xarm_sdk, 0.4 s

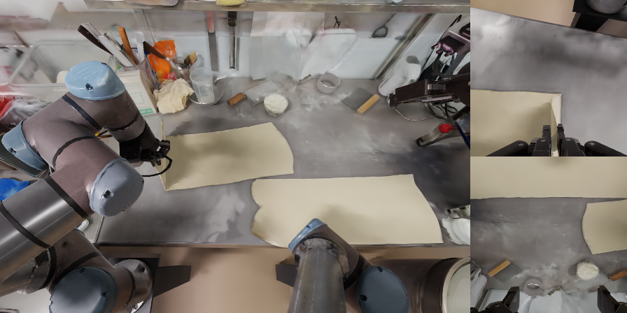R 373 -379 427, 50 1 -87, -2 100 -1, 88. L 339 237 200, 0 -1 -100, -18 98 -1, 9. Camera 70 3 753, 46 -1 -89, 0 -100 1
right.set_servo_cartesian([373.3, -379.0, 426.9, -179.5, 29.8, -178.4])
right.set_gripper_position(850)
left.set_servo_cartesian([339.4, 237.0, 200.3, -179.6, -0.1, -169.8])
left.set_gripper_position(91)

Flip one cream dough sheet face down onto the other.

left.set_servo_cartesian([315.5, 369.0, 160.4, -179.7, 0.0, -169.9])
left.set_gripper_position(0)
